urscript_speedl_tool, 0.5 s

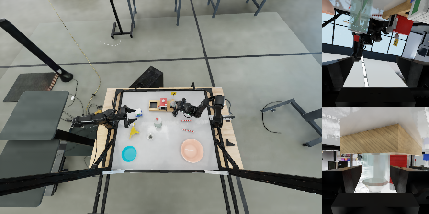R 89 969 478, -76 32 57, -60 1 -80, 48. L -226 860 332, 96 19 20, -24 22 95, 80. Camera 1026, -2 91 42, 100 3 0

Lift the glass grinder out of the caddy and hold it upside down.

speedl(in_tool([-0.043, 0.000, -0.014, 0.00, 0.00, 0.00]), a=5) # right
rq_move(235) # right
speedl(in_tool([0.000, 0.000, 0.000, 0.00, 0.00, 0.00]), a=5) # left
rq_move(0) # left
